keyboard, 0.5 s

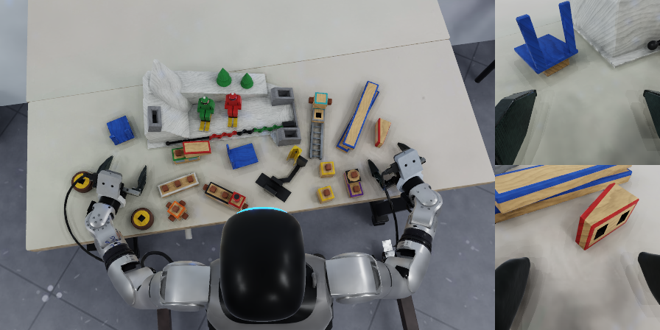R 341 998 350, -37 39 84, 89 -11 45, 82. L -297 993 321, 23 24 94, 96 10 -27, 82. Camera 1013, 0 95 31, 100 0 0

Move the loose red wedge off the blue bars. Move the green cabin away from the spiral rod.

R> r25 w9 k4 e6 j1 L> d25 r34 w5 k6 e9 j5
